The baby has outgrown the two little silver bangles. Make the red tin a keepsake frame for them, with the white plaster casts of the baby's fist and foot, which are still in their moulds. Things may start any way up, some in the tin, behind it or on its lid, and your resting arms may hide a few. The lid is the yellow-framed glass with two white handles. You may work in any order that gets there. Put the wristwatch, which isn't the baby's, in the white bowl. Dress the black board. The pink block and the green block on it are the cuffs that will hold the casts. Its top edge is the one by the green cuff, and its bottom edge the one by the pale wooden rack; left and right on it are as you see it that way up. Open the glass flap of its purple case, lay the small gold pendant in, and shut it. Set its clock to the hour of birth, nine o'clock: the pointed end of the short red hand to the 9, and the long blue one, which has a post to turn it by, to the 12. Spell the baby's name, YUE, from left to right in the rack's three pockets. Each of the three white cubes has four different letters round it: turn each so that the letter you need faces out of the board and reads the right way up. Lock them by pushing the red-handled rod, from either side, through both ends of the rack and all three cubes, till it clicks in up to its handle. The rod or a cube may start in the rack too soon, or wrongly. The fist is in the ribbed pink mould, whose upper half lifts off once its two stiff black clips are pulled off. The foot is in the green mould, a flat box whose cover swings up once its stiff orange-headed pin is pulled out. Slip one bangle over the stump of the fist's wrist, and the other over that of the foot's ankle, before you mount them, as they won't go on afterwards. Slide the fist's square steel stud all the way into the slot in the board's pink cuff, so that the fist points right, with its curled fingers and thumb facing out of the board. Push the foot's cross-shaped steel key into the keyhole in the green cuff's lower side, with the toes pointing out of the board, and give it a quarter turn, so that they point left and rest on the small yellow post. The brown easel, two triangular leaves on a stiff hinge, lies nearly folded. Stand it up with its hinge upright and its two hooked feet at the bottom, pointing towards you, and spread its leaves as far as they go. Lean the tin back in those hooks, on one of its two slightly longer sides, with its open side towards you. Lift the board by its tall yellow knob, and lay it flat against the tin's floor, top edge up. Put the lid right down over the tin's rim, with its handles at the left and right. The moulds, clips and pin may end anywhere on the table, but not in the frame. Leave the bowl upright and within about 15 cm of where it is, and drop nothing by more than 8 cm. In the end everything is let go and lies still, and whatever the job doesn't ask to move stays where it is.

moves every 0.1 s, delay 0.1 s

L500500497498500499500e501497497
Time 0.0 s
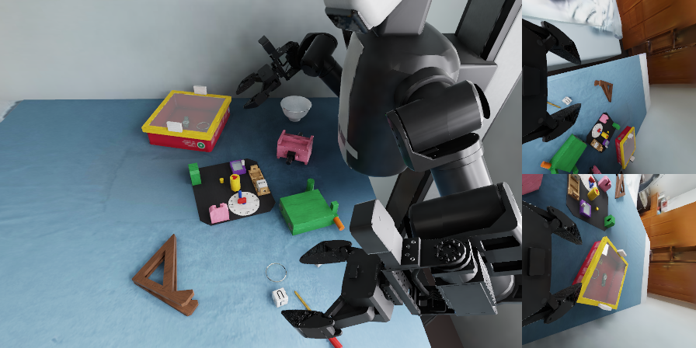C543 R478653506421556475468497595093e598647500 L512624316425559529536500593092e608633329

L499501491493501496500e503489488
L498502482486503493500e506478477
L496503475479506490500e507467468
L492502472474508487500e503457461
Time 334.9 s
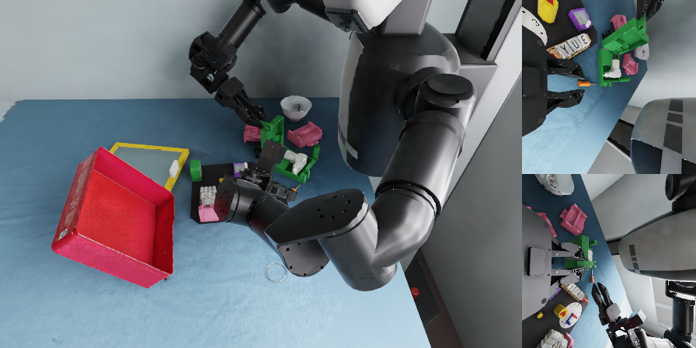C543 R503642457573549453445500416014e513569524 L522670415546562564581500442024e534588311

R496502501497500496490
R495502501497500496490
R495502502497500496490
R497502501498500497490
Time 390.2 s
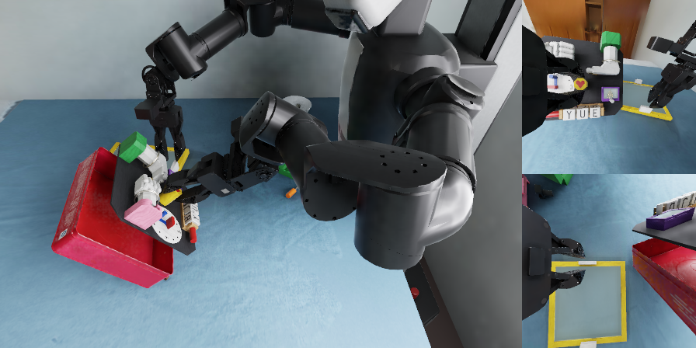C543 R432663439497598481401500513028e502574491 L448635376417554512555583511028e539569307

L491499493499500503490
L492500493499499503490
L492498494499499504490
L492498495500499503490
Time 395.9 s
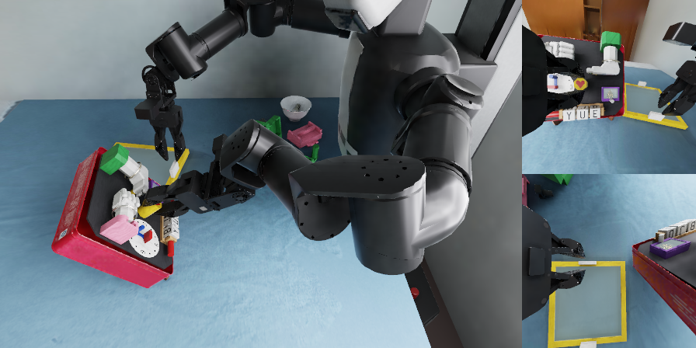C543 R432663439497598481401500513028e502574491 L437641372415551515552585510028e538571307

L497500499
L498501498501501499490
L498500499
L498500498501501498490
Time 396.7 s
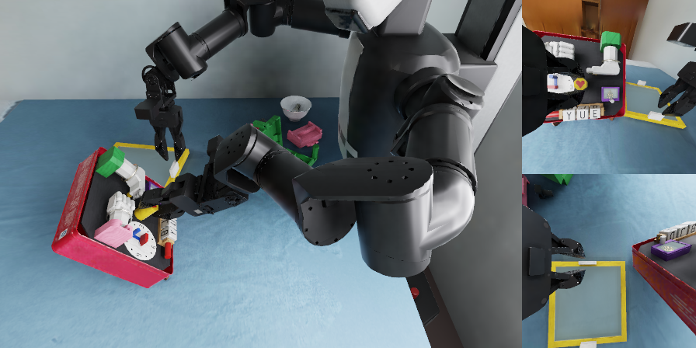C543 R432663439497598481401500513028e502574491 L435642371417553517555583511028e539571306

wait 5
L495503499
L491506498
L494506497
L495507498
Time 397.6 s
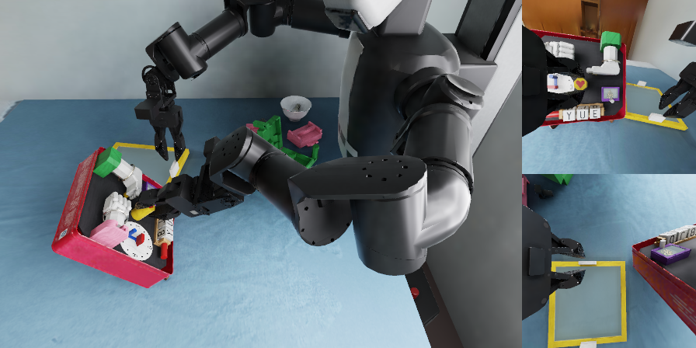C543 R432663439497598481401500513028e502574491 L433643371417552518555583511028e538571307

L493507499
L492508498
L493508497
L494507498
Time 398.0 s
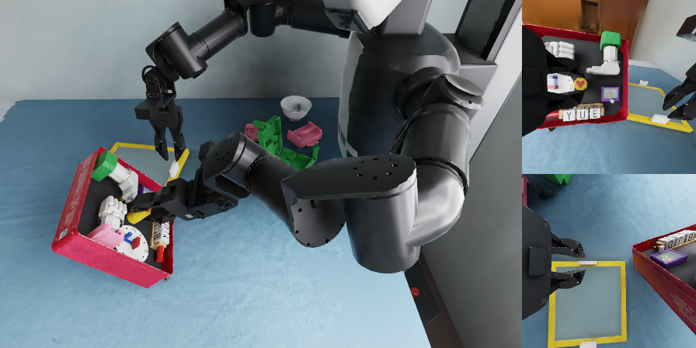C543 R432663439497598481401500513028e502574491 L430645371417553518555583511028e537572308

L495506499
L496505499
L496505499
L496505499
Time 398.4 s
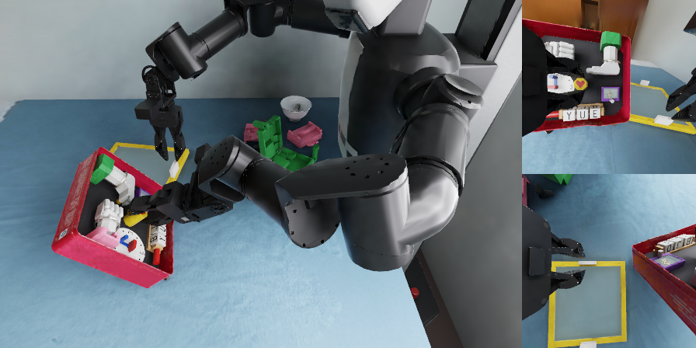C543 R432663439497598481401500513028e502574491 L427646370417553518555583511028e535572309

L497505499
L497504499
L497504499
L498504499
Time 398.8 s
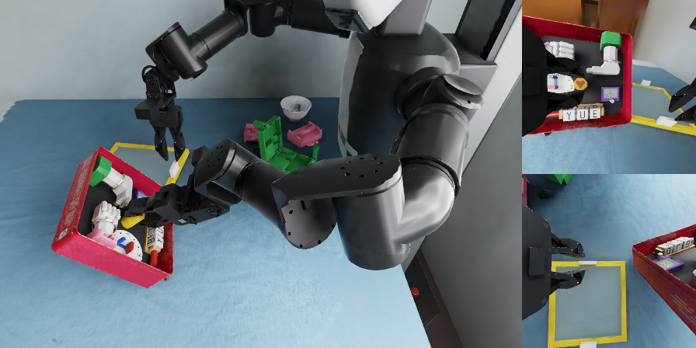C543 R432663439497598481401500513028e502574491 L426648370417553518555583511028e534573309

L498503499
L498503499
L498503500
L500503500
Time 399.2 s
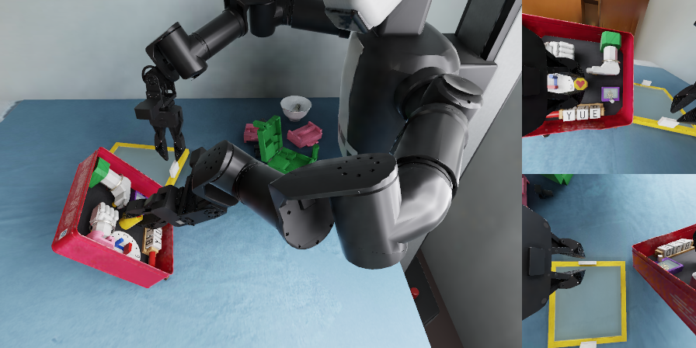C543 R432663439497598481401500513028e502574491 L425648369417553518555583511028e534573310

L500503500
L499502500
L498503499
L498503499
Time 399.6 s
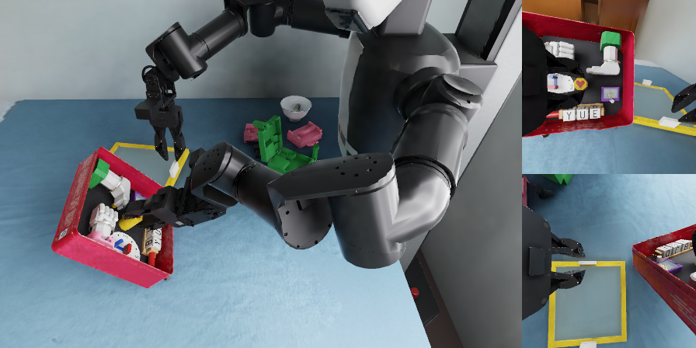C543 R432663439497598481401500513028e502574491 L424649369417553518555583511028e533573310

L499502500
L500502500
L499503500
L498503499
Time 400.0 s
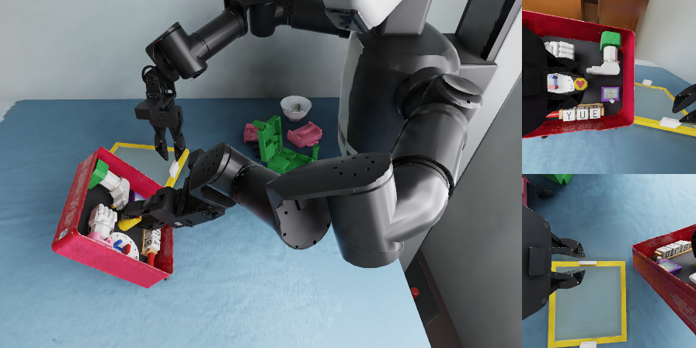C543 R432663439497598481401500513028e502574491 L424650369417553518555583511028e533574310

L499503499
L499502500
hold
hold
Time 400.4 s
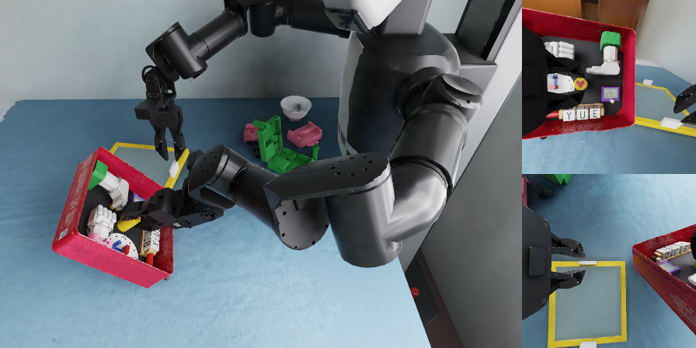C543 R432663439497598481401500513028e502574491 L423650369417553518555583511028e533574311

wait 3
L500502499
L500503499
L500502499501500500514
L500501499500500500513
L501501499500500499511
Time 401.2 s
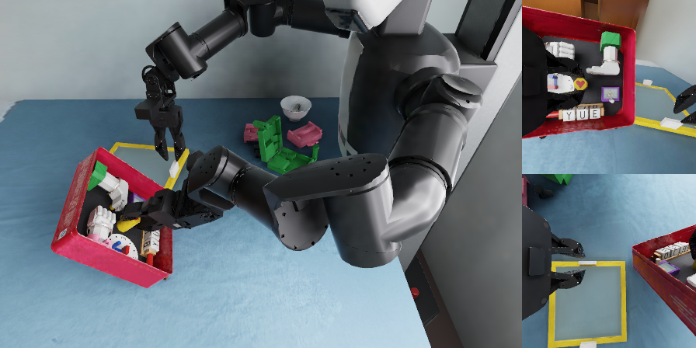C543 R432663439497598481401500513028e502574491 L422650369417552518554583511032e532574311

L503504499500500498505
L503505499
L503506498
L503506498
L504506498
L509502497
L514499496
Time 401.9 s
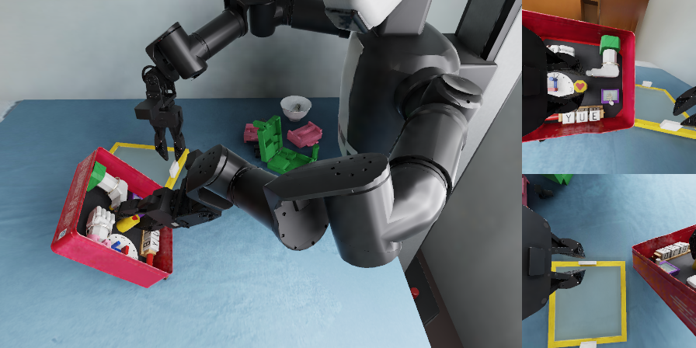C543 R432663439497598481401500513028e502574491 L422649369416552518554583511040e533574310

L516498497
L516498497
L511501498
L512501497
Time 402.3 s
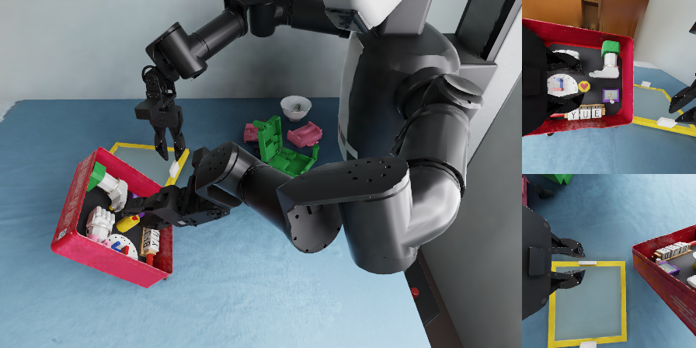C543 R432663439497598481401500513028e502574491 L426646368416552518554583511040e536573308

L515499497
L516498497
L517499497
L517499496
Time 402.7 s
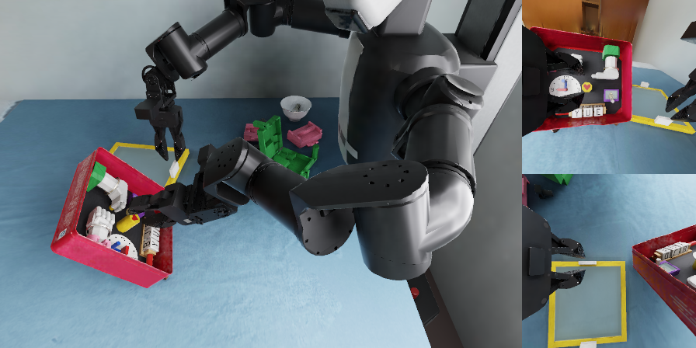C543 R432663439497598481401500513028e502574491 L430643367416551518554584511040e540572305

L517499497
L517499497
L518499497
L513502498
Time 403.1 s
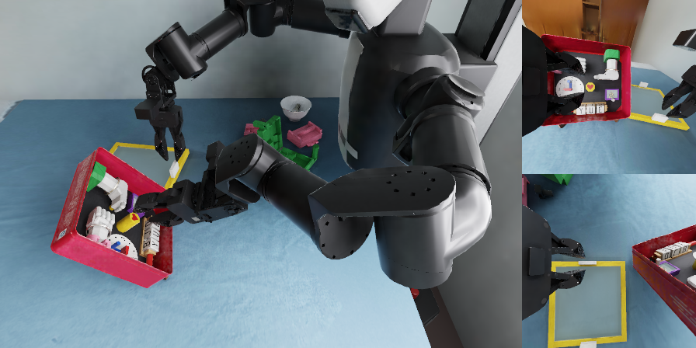C543 R432663439497598481401500513028e502574491 L435640366416551518554584511040e544572303

L507505500
L505507500
L505507499
L505507499
L505507500
L505507500
L505507500
L505507500
L505507500
L505507500
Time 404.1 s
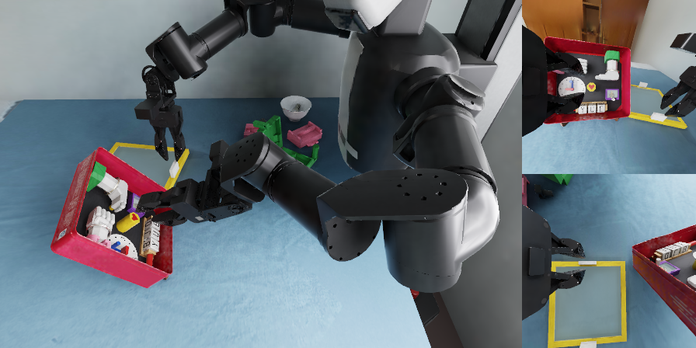C543 R432663439497598481401500513028e502574491 L437640366416551518554584511040e546572302

L504505500
L502503500
L501502500
L501502500
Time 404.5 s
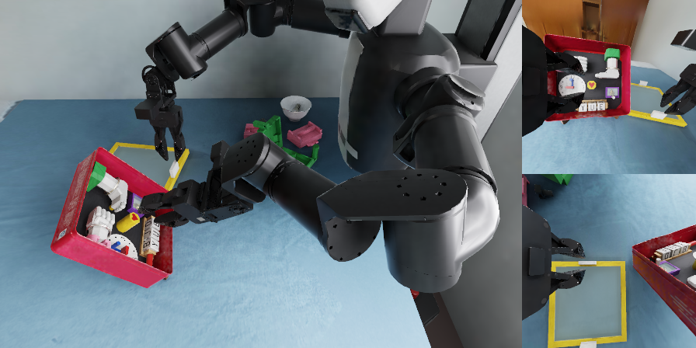C543 R432663439497598481401500513028e502574491 L437641366417553518555583511040e547572302

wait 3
L501499497e505501497
L504493491503501500500e518504491
L508483483505502501500e535509485
L513478474506502501500e550515482
L519476471505503501500e558520484
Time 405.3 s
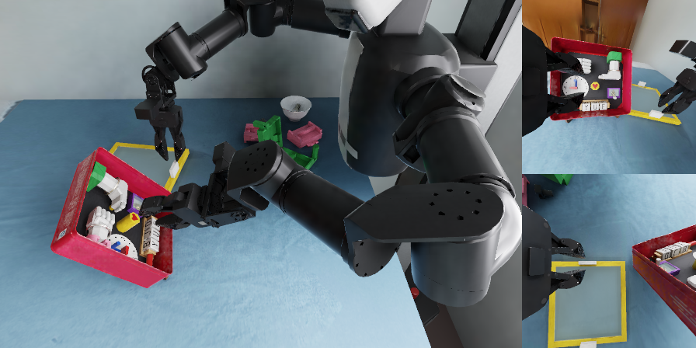C543 R432663439497598481401500513028e502574491 L440637361418552523556582513040e556575298

L524478471504503501500e562525489
L528482473502503501500e560527495
L528487477500503501500e554529501
L524492483500502501500e542525504
